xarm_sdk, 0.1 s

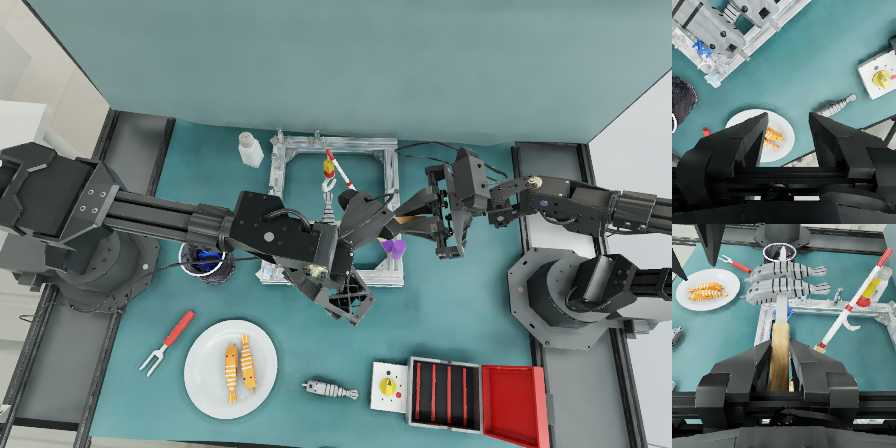R 66 -106 212, -12 91 -40, 99 13 1, 15. L -61 4 220, -1 1 -100, -57 -82 0, 39. Camera -175 -21 802, 36 2 -93, 7 -100 1
right.set_servo_cartesian([66.1, -106.0, 211.6, 178.7, -66.5, 98.7])
right.set_gripper_position(178)
left.set_servo_cartesian([-61.0, 4.1, 220.3, -179.9, 0.6, -34.9])
left.set_gripper_position(465)

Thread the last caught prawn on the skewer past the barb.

right.set_servo_cartesian([66.2, -106.1, 211.4, 178.4, -66.5, 99.0])
right.set_gripper_position(0)
left.set_servo_cartesian([-89.7, 5.8, 197.3, -179.8, 0.6, -46.3])
left.set_gripper_position(477)
